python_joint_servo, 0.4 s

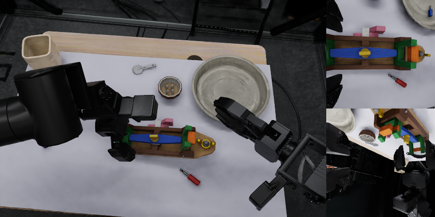R joints -101 -82 133 -139 31 14 -10, 415 -92 203, 62 75 -24, 5 27 96, 26. L joints -75 54 -82 -127 34 63 -46, 370 104 75, -2 -36 -93, -100 3 1, 82. Camera 155 21 759, 41 3 -91, 7 -100 0
right.servo_j([-1.771, -1.424, 2.327, -2.421, 0.545, 0.240, -0.176])
right.gripper.move(0.026)
left.servo_j([-1.311, 0.936, -1.428, -2.215, 0.597, 1.096, -0.806])
left.gripper.move(0.082)

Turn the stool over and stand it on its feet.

right.gripper.move(0.025)
left.servo_j([-1.287, 0.969, -1.431, -2.201, 0.587, 1.025, -0.806])
